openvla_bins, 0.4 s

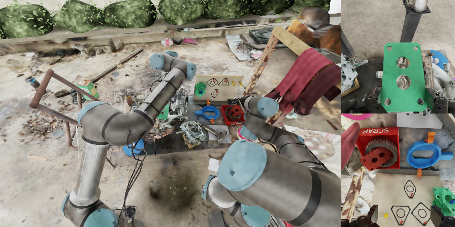R 406 -82 904, 1 -18 98, -100 1 2, 84. L -42 -42 914, -15 91 38, -99 -17 1, 70. Camera 924, -2 -63 -77

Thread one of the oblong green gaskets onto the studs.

128 128 128 128 128 128 244 117 133 134 115 127 123 86
